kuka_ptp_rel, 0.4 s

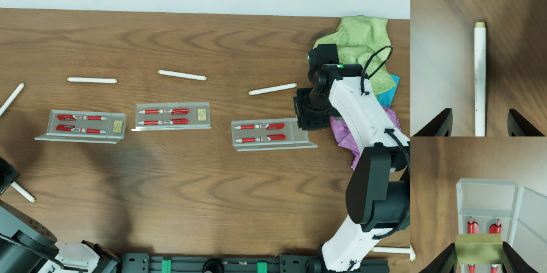R joints 4 111 83 -59 -1 87, 372 -223 90, 5 3 -100, -99 -11 -5, 33. L joints 53 97 58 -37 2 1, 199 522 66, 15 19 -97, 80 -60 0, 43. Camera 37 40 930, 32 -2 -95, 1 -100 2

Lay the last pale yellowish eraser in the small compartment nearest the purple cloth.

R: PTP_REL {A1 -0.10, A2 1.32, A3 -2.69, A4 3.95, A5 0.17, A6 -0.08}
R: GRIP(0.0)
